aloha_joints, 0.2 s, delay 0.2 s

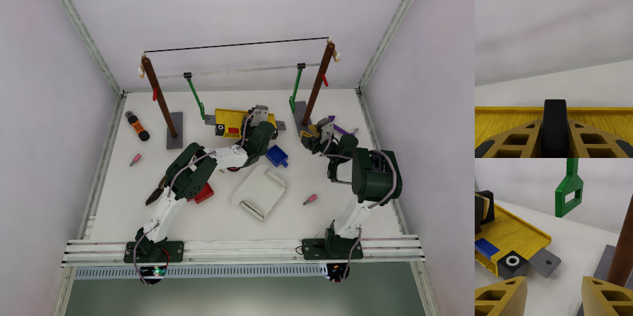R joints -9 104 31 64 -43 -5, 417 -256 120, 82 57 -12, 57 -82 -1, 37. L joints -49 133 91 23 -55 -1, 487 -41 126, 97 13 -19, 8 -96 -26, 16. Camera -172 10 950, 50 0 -87, -1 -100 -1
[-0.847, 2.329, 1.589, 0.396, -0.958, -0.010, 0.17, -0.154, 1.807, 0.533, 1.119, -0.755, -0.095, 0.40]

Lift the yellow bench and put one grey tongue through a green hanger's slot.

[-0.843, 2.273, 1.533, 0.432, -0.912, -0.074, 0.00, -0.154, 1.807, 0.533, 1.118, -0.755, -0.095, 0.40]
